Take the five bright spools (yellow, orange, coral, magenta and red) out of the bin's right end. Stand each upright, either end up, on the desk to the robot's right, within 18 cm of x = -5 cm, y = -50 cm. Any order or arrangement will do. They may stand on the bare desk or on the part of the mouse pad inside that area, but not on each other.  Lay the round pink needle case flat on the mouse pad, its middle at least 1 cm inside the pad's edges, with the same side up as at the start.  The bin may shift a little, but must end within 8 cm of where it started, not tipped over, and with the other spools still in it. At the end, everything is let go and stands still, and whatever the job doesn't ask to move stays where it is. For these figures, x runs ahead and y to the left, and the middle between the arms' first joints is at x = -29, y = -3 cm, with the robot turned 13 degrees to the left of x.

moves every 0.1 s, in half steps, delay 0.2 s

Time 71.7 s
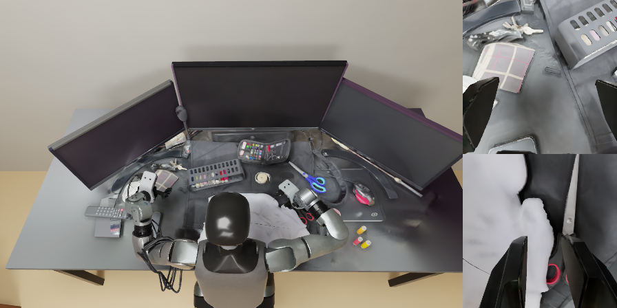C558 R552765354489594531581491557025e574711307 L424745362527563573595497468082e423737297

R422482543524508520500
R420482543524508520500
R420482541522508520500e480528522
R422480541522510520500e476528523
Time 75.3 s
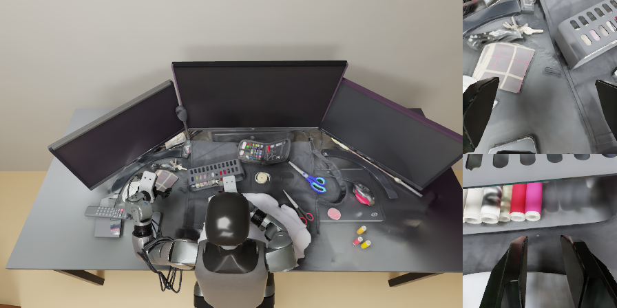C558 R490772377488558581599499515025e534743318 L424745362527563573595497468082e423737297

hold
R495508527498506500500
R490516557498508500500
R490520567498510500500
R501528553500508498500
R506530535500506498500
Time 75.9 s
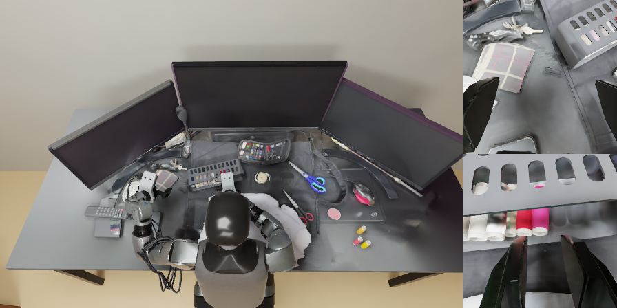C558 R488773384490558581599500512025e530741320 L424745362527563573595497468082e423737297

R510528523
R509524515
R510524510
R510528508
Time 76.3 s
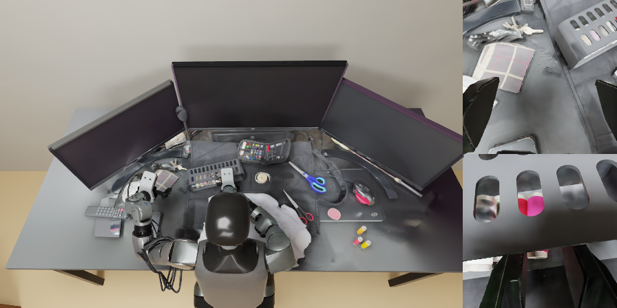C558 R488777389492558581600501509025e526738322 L424745362527563573595497468082e423737297

R505522503
R502512500
R503510495497498496476
R503512493495498497476
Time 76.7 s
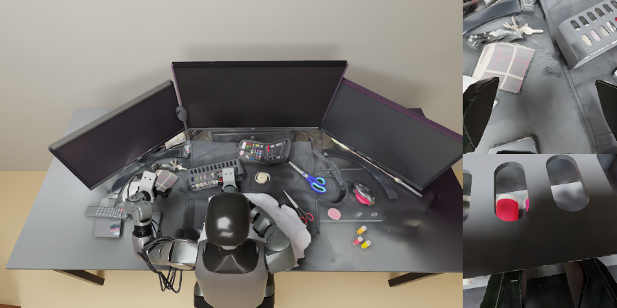C558 R489779391492557582600501509024e524738322 L424745362527563573595497468082e423737297

R503510493495498497485
R503510493497498496485
R503510495497498496485
R503504485
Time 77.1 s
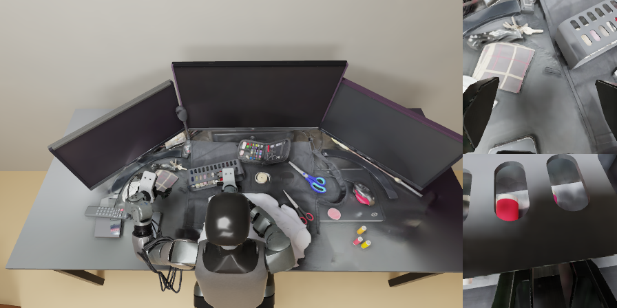C558 R489779391492557582600501509015e525738322 L424745362527563573595497468082e423737297

R505498473
R505492448
R503488438
R499482439
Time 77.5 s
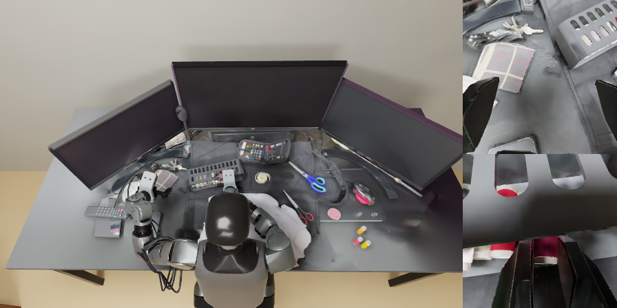C558 R490780386493558581600498510015e528741320 L424745362527563573595497468082e423737297

R495476452
R491476475505500505490
R495460472505500505490
R499446464
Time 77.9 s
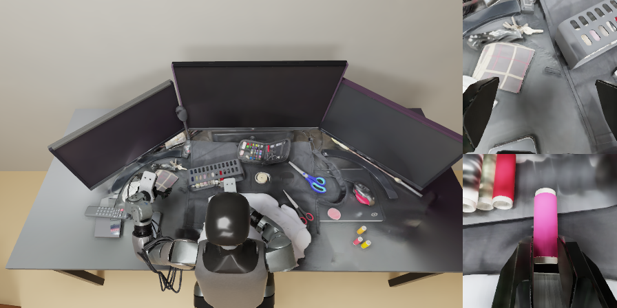C558 R491779377493559580599498511015e533745315 L424745362527563573595497468082e423737297

R496454468
R494468487503502506490
R498486502
R501490504
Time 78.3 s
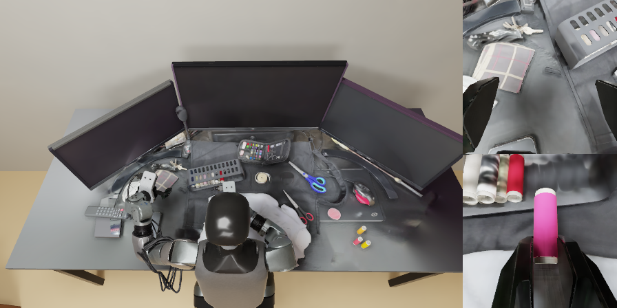C558 R491774371492559580599498511015e535746314 L424745362527563573595497468082e423737297

R499490504
R499490504
R498492502
R498494502
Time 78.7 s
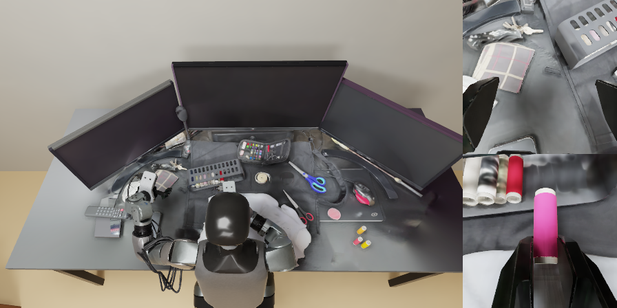C558 R491773372493559581599498510015e535746314 L424745362527563573595497468082e423737297

R498496502
hold
hold
R524488498495490497490
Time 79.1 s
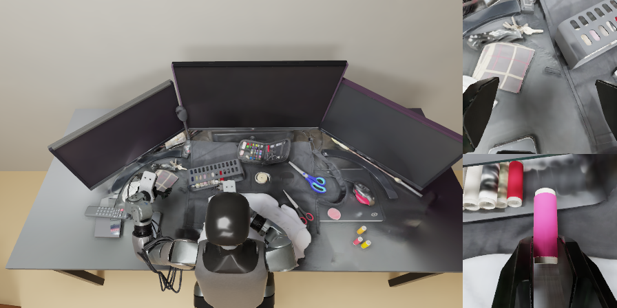C558 R491773372493558581600500509015e537745314 L424745362527563573595497468082e423737297

R548474495491480494490
R566468494486470492490
R563466491484468493490
R561472491484470493490
R563476491484472493490
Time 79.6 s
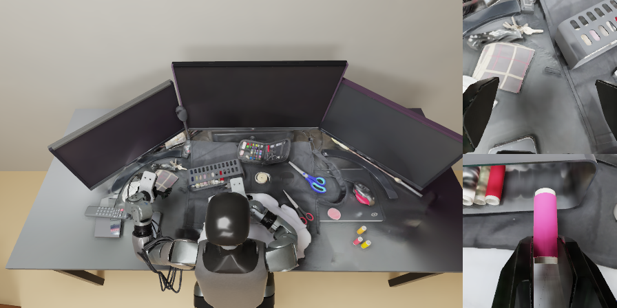C558 R503768372487563576598495521015e546741315 L424745362527563573595497468082e423737297

R570482491482474491490
R572484493484476489490
R572486491483480487490
R577488488483482485490
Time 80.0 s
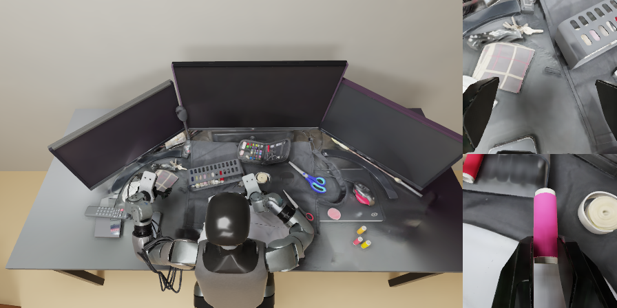C558 R515765370480571567592491537015e558733316 L424745362527563573595497468082e423737297

R577490488483484485490
R581492487482488481490
R585492489482490479490
R588492490484492477490
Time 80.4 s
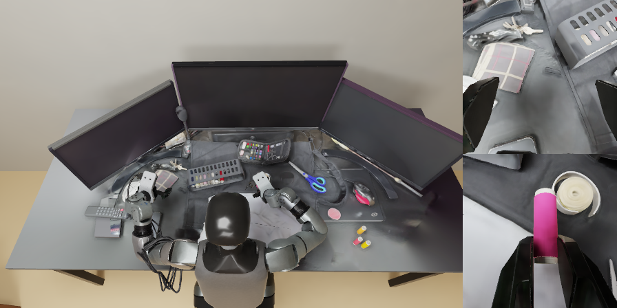C558 R526764367479580557586488549015e566724315 L424745362527563573595497468082e423737297

R589494486481494475490
R591496484481496475490
R591496484481498475490
R594496481481498473490
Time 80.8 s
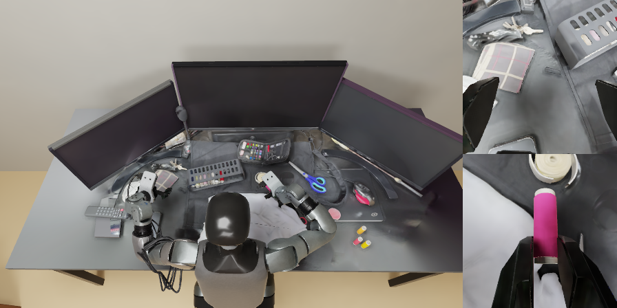C558 R539762365486587547581482557015e570716313 L424745362527563573595497468082e423737297

R594494481481498473490
R596494480483500473490
R594494479481500473490
R595490477481500473490
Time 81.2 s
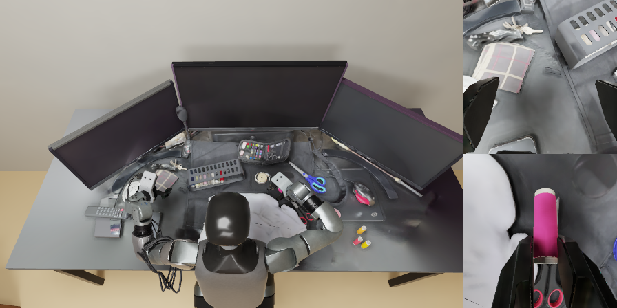C558 R553762361498593536575478562015e572708311 L424745362527563573595497468082e423737297

R593488477483500473490
R597490474481502473490
R597488472479502473490
R597486472481502473490
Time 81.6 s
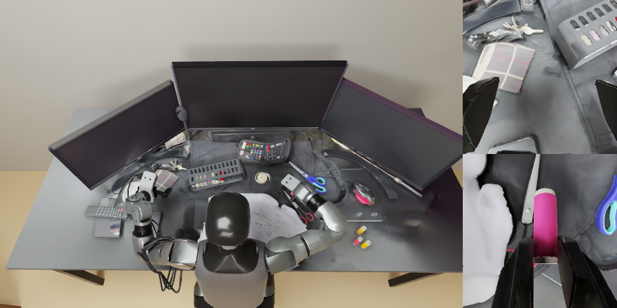C558 R566760356509596525569476568015e573703309 L424745362527563573595497468082e423737297

R598488468479502473490
R598492468477502474490
R592490471479502475490
R594494467477500474490
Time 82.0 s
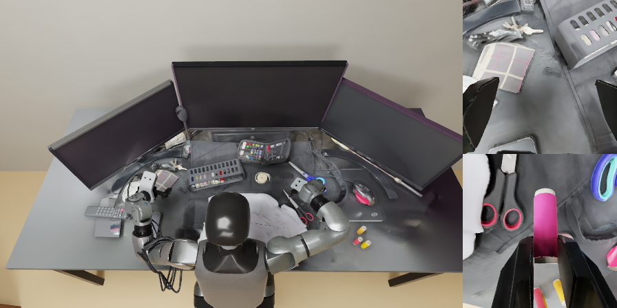C558 R579759352522597512564476573015e573700308 L424745362527563573595497468082e423737297

R595496464475500472490
R582498471477500476490
R584500470477500476490
R586506468473498474490
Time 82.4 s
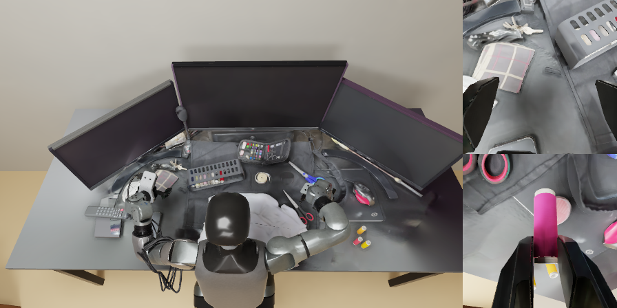C558 R591760346534594499558480579015e573700308 L424745362527563573595497468082e423737297

R576504472478498478490
R579506467475498476490
R585510462473498474490
R574508468478498478490
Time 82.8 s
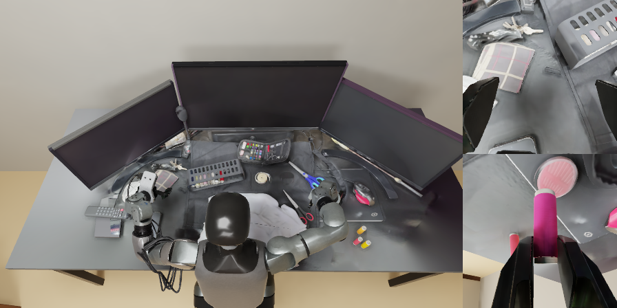C558 R601763343544589488552486584015e572702310 L424745362527563573595497468082e423737297

R574508468478498478490
R574508468480498477490
R573512466478498478490
R558498475487502482490
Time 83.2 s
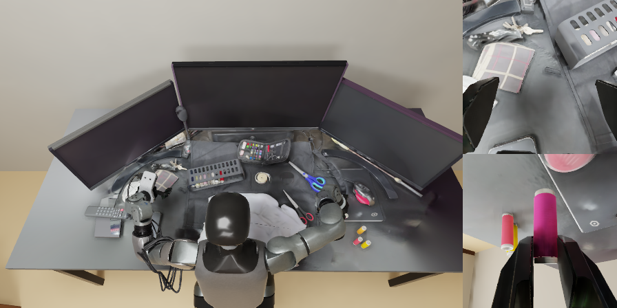C558 R610767338553582477546495589015e571706312 L424745362527563573595497468082e423737297

R549498479491502483490
R545500480493502485490
R545504478491502485490
R543498480493504485490
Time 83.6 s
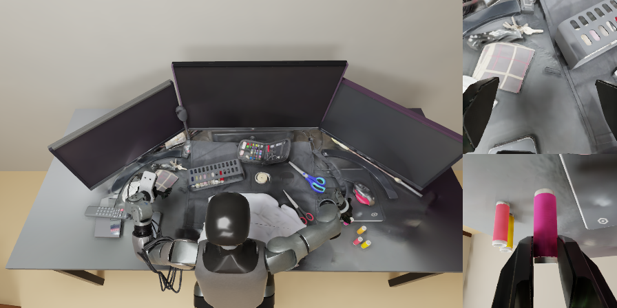C558 R615770336557577473543499590015e570710314 L424745362527563573595497468082e423737297

R536490483496504487490
R530490486498506488490
R526494487500506490490
R526498487501506492490
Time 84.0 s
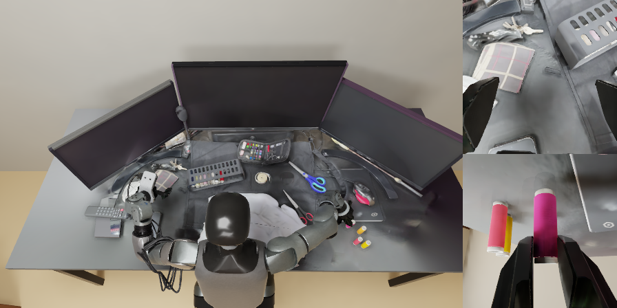C558 R617773335560574471542502591016e569715315 L424745362527563573595497468082e423737297

R526498487501506492490
R523498490501506494490
R524490487503506491490
R524484487503506491490
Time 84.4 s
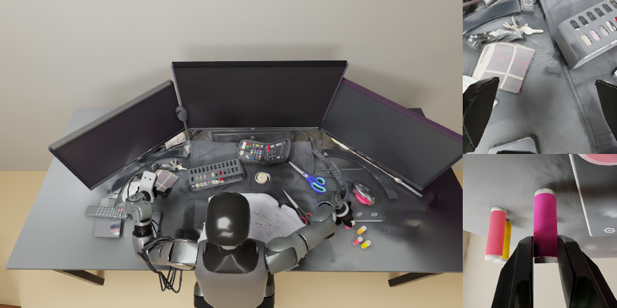C558 R617776335560574471541502591016e568717316 L424745362527563573595497468082e423737297

R524482487503506491490
R524482487501508492490
R524482486501508492490
R524482486501508492490
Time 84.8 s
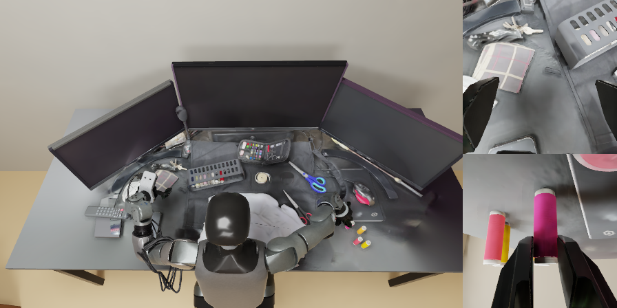C558 R617776335560574471541502591016e567717316 L424745362527563573595497468082e423737297

R518486489501506494490
R513490492501504494490
R507494495
R504498497
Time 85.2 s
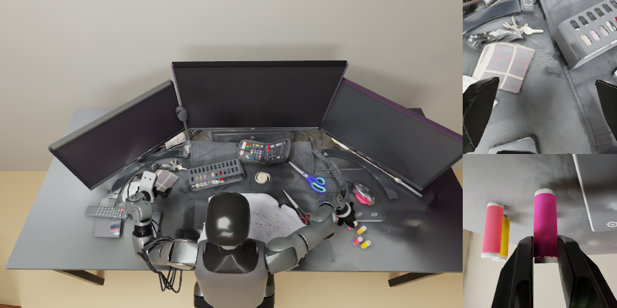C558 R620774334562573470544500590016e568717316 L424745362527563573595497468082e423737297

hold
hold
hold
hold
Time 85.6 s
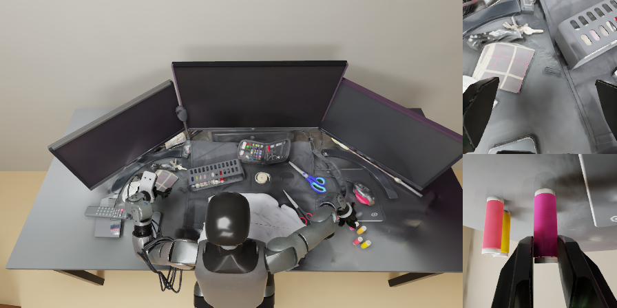C558 R621774333562572470545499590016e568717316 L424745362527563573595497468082e423737297

R498508500
R498514500
R500514500
R500510502
R500506502
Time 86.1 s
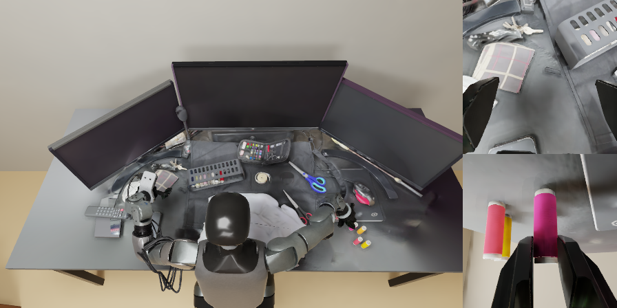C558 R620776333562572469544500590016e567719316 L424745362527563573595497468082e423737297

R500504502
R500502502500500502518
R500502502500500502518
R500502502500500500515
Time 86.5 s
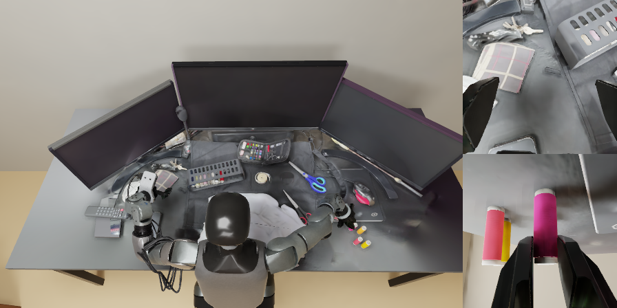C558 R620777333562572469544500590017e566720316 L424745362527563573595497468082e423737297

R500500500
hold
hold
hold
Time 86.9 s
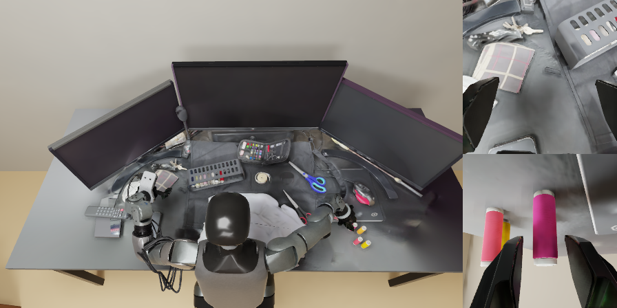C558 R620777333562572469544500590032e566720317 L424745362527563573595497468082e423737297

R485490509503502504500
R469482518505502505500
R446474528513504516500
R431472533518504523500
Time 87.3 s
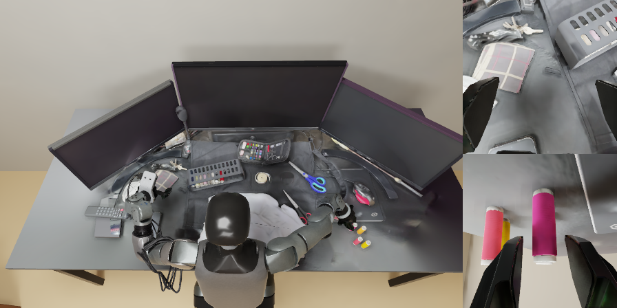C558 R619775335561573470545499589032e567717316 L424745362527563573595497468082e423737297

R440478527518504523500
R432482531521504527500
R427480534526506532500
R420474539533506537500
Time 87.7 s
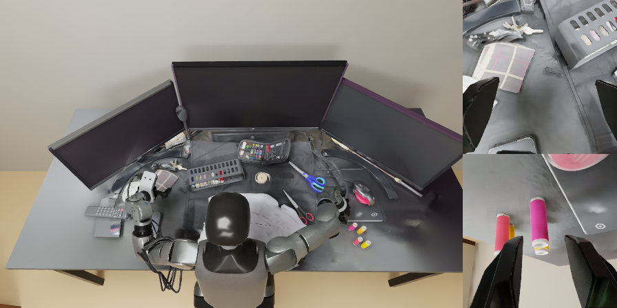C558 R610770339552582477548495588032e570709314 L424745362527563573595497468082e423737297

R415476538533506539500
R409480539535504538492
R406480542537504538492
R402484540537504536495
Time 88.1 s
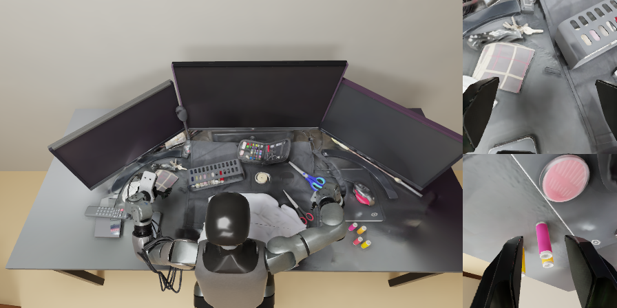C558 R598766344533594490555489583030e573703309 L424745362527563573595497468082e423737297

R399486537535504534500
R421490526525502526500
R421492525525502524500
R416494528527502524500
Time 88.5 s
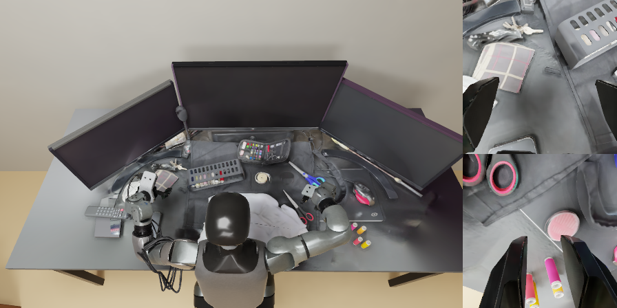C558 R584764348516598507561485578025e574700306 L424745362527563573595497468082e423737297

R413494526527502524500
R409494527525502524500
R407492527525504524500
R407494527525504524500
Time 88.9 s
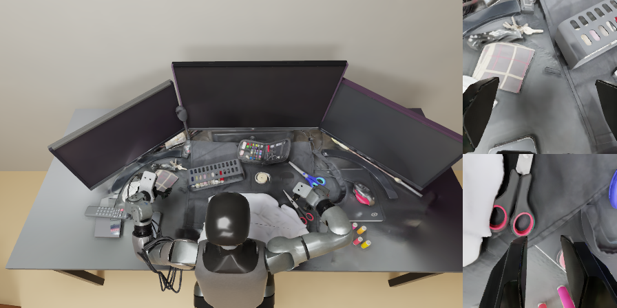C558 R573764351505598520565482574025e574699304 L424745362527563573595497468082e423737297

R404494530525504524500e501524506
R402492532523506526500e500530510
R405486536525506526500
R408478539527506526500
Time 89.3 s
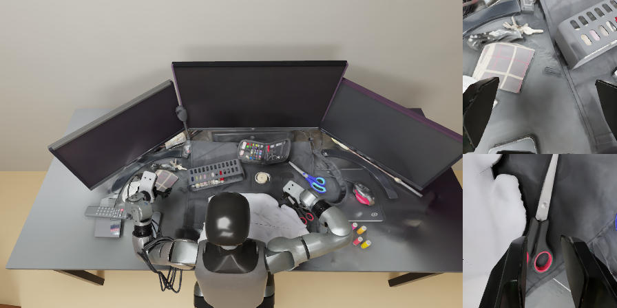C558 R559766354496595530571482568025e574702305 L424745362527563573595497468082e423737297

R407484535523506526500
R409484535521506525500
R409484537521508525500
R409484537523512524500
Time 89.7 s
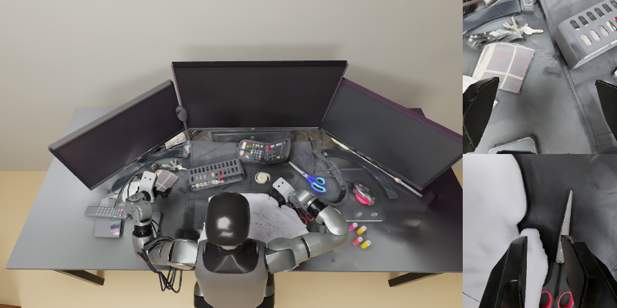C558 R546765359486589542577483562025e573707308 L424745362527563573595497468082e423737297

R413484536521512525500
R415482536521512525500
R413480536520514523500
R415482534520514523500
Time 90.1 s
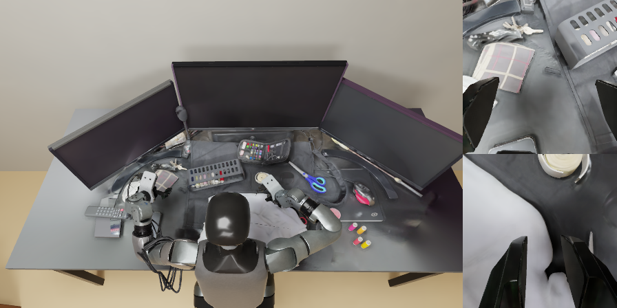C558 R532765365480583552583486554025e570714313 L424745362527563573595497468082e423737297

R414484532518516521500e458558528
R415482534520518519500e450560527
R416482531518518519500
R425486532517522515500
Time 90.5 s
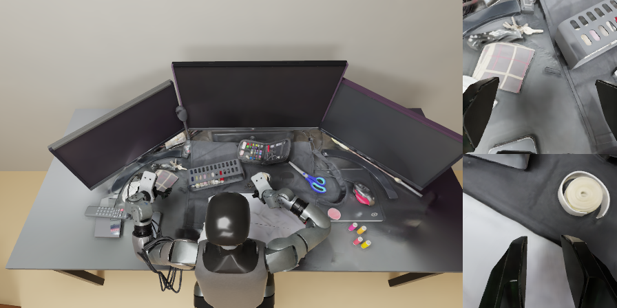C558 R518766369477576561589491545025e564723318 L424745362527563573595497468082e423737297

R420490529517524515500
R419494525517522513500
R423496522518524511500
R428500519518522511500
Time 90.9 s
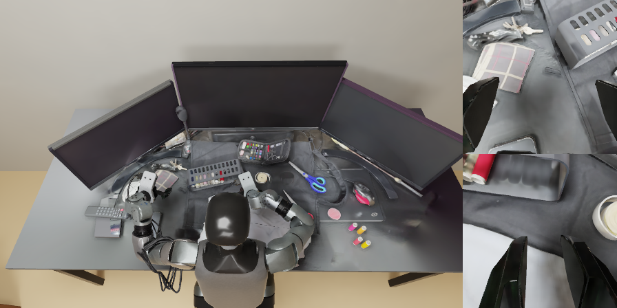C558 R504767373480571568594495533025e553732321 L424745362527563573595497468082e423737297

R434500516516520511500
R450496515514516510500
R459496509512512508500
R463496507512510508500
